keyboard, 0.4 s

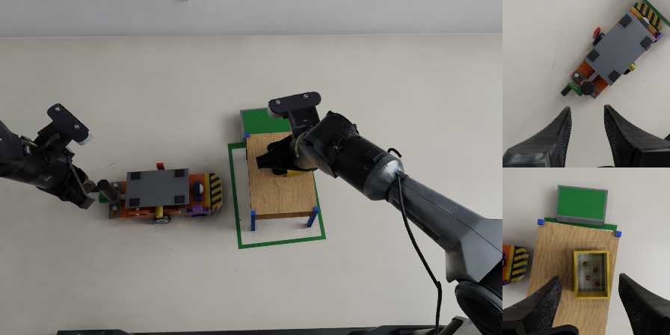R 82 695 335, -9 93 37, 97 0 25, 64. L -296 677 278, 18 96 20, 75 -1 -66, 37. Camera 850, 0 91 41, 100 0 0

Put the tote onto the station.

R> a1 f11 w4
